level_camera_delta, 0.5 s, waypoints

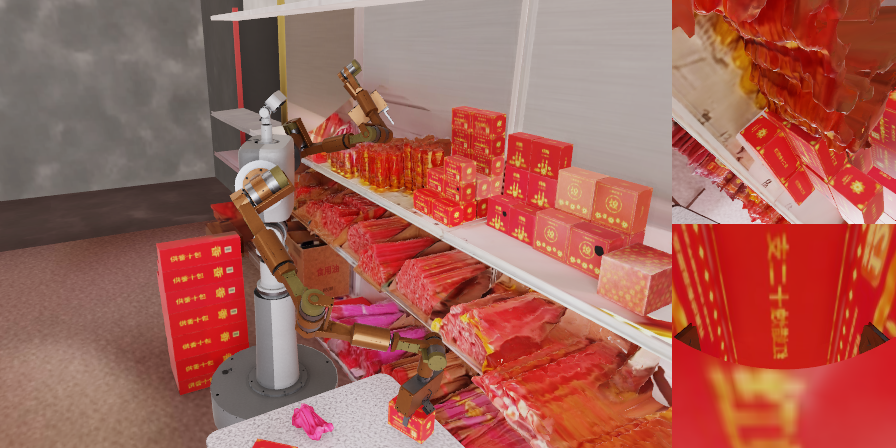R 222 1027 1188, -13 98 12, -69 0 -72, 56. L 207 366 2228, 64 77 -3, 77 -64 -5, 84. Base. Camera 1127, 0 34 94, 100 0 0

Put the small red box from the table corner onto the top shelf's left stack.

R453341508500515499485 B500500501
